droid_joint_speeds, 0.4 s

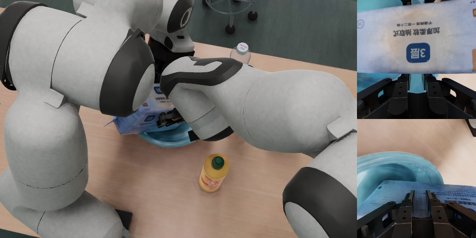R joints 24 5 23 -148 82 155 73, 302 123 122, -8 58 -81, -52 67 53, 20. L joints -21 18 10 -124 1 106 81, 397 192 121, -56 18 -81, -52 68 51, 20. Camera -59 11 1061, 37 8 -92, 21 -98 0

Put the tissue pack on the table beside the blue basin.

[0.01, -0.16, -0.01, -0.04, -0.16, -0.07, 0.20, 0.77, 0.00, -0.10, 0.01, 0.00, 0.01, -0.10, 0.00, 0.77]
